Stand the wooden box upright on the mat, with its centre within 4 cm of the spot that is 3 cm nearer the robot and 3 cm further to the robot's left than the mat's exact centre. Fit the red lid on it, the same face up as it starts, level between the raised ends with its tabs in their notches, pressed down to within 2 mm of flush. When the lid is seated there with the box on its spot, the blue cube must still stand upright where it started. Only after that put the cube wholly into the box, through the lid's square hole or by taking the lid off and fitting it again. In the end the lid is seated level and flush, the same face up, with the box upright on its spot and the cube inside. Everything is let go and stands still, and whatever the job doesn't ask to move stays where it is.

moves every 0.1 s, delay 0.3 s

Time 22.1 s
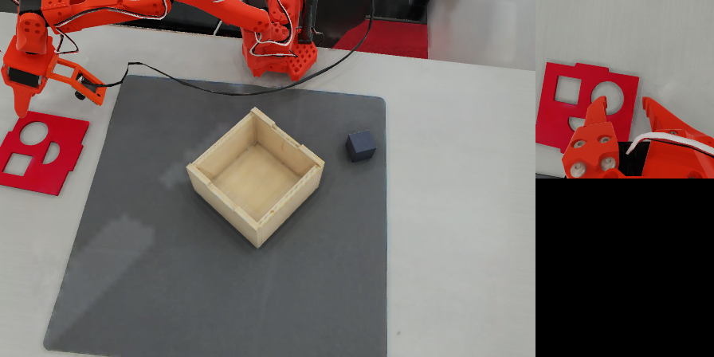C565 R416627334456589490502512599031

R500506501
R500507500
R501507500
R500507500
R500508500
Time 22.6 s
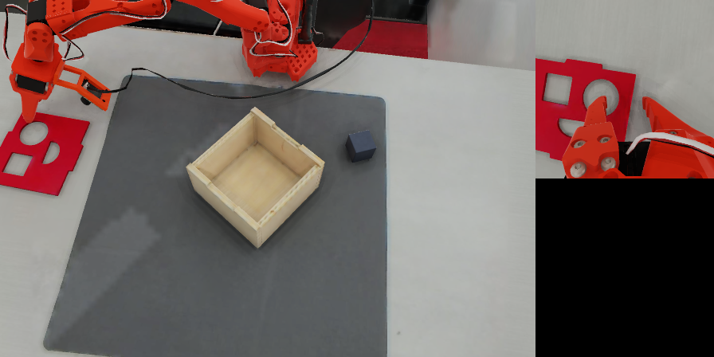C565 R416631335456589490502512599031

R500507500
R501507500
R500508500
R501508501
R501508500
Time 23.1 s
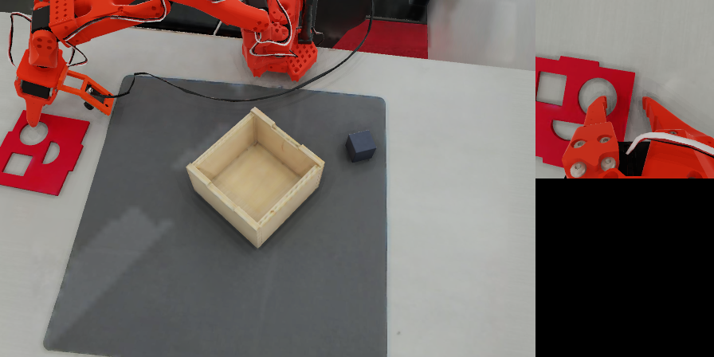C565 R416633335456589490502512599031

R502510500
R503511501
R503513501
R504515501
R500500500500500500500
